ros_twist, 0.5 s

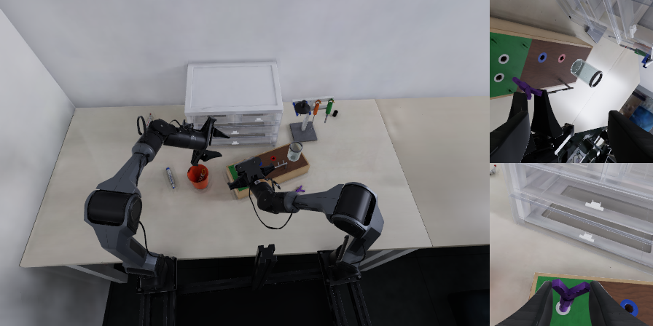R 315 1 140, 82 30 -48, 38 -92 7, 27. L 346 75 232, 20 -76 -61, 57 -42 71, 60. Camera -159 30 990, 50 -3 -87, -5 -100 1

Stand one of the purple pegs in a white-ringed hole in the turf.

right_twist: {linear: {x: 0.010, y: 0.008, z: -0.024}, angular: {x: -0.04, y: -0.03, z: 0.00}}
right_gripper: {position: 0.022}
left_twist: {linear: {x: 0.000, y: 0.000, z: 0.000}, angular: {x: 0.00, y: 0.00, z: 0.00}}
left_gripper: {position: 0.060}
